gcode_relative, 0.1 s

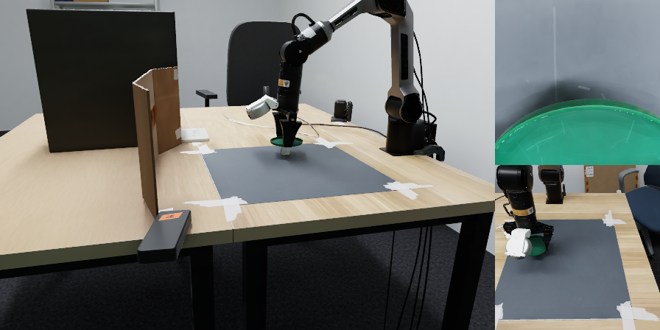R 325 -28 49, 6 -1 -100, -9 -100 0, 86. Camera 622 932 300, -19 -93 -31, -98 20 0

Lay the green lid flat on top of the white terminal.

G91 G1 X0.0 Y0.0 Z0.0 A0.0 B0.0 C0.0 S75.5
